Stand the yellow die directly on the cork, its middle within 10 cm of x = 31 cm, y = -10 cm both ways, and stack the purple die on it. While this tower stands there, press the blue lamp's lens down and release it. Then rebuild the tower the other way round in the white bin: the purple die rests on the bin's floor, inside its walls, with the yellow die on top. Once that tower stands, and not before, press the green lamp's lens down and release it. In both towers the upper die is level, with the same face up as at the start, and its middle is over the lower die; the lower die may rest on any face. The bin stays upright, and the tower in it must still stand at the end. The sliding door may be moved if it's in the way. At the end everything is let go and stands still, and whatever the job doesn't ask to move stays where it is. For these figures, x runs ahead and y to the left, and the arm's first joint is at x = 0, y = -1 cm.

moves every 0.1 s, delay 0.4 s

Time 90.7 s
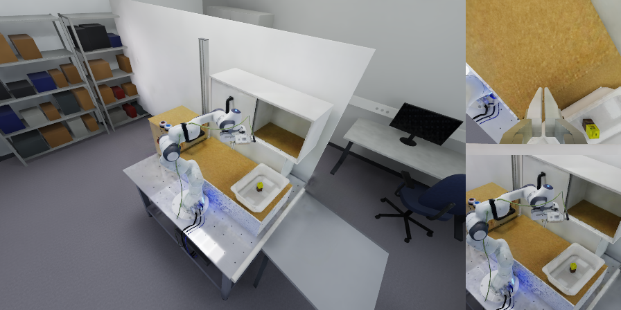C541 R518752550498600507597500522003e415709492

R470495525505499501500
R468495525505499501500
R466495526506499502500
R461494529506499502500
R469495524506499502500
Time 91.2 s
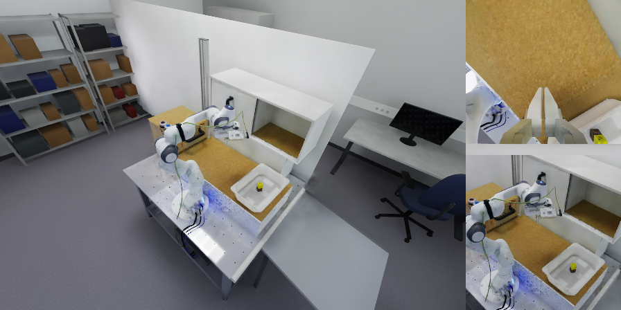C541 R506750559498600509597500523003e411712489

R467495524506499502500
R465494525506499502500
R460494528506499502500
R468495522505498502500e498505487
R467494522505498502500e498506486
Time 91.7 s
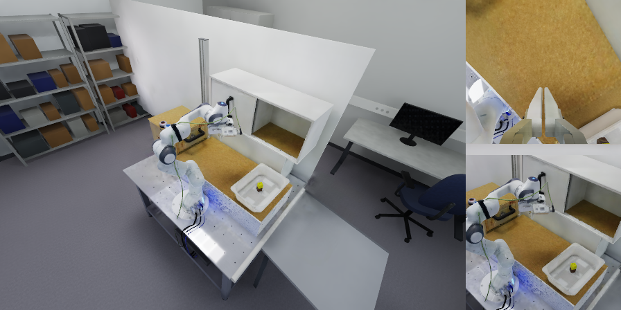C541 R494747567498599511597499522003e407714487

R464493523506499503500
R459492526507499503500
R468493521506499503500
R466493521505498502500
R463492522505498502500
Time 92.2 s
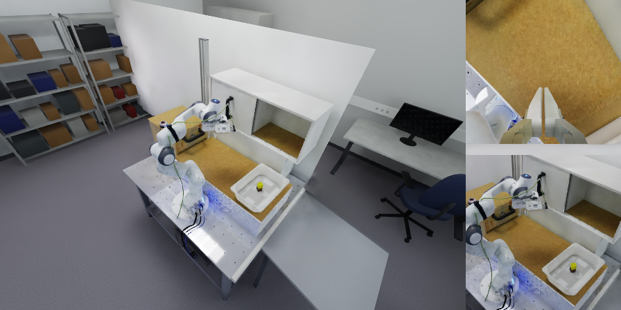C541 R483745574498599513597499522003e405717485

R458491525506498503500
R466491521505498503500
R465489520506499503500
R462488521506499503500
R457488524506498503500
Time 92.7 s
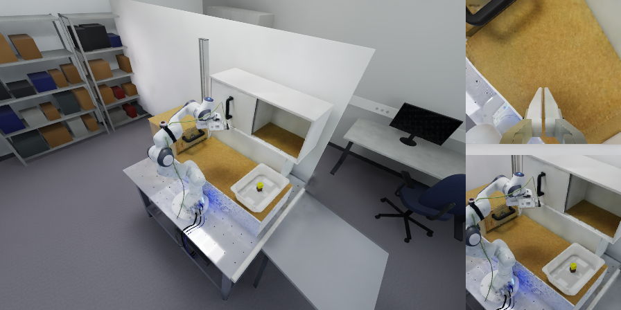C541 R470745581498599516598499522003e403719483

R465489520505498502500e503501492
R463489519505498502500e503501492
R461489520506498503500
R456488523507498503500
R466489520506498503500
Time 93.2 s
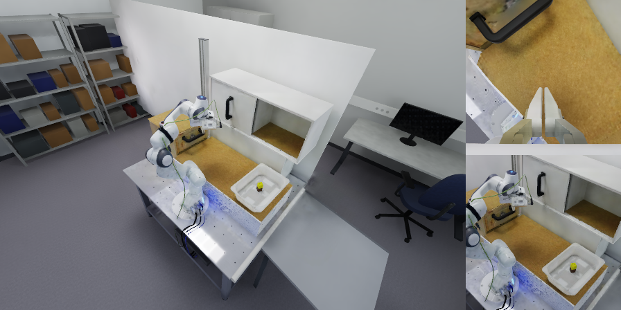C541 R456744588497598519598499522003e401721481

R465489520506498502500
R462489522507499503500
R456489524507499503500
R465489520507498502500
R464488520507498502500
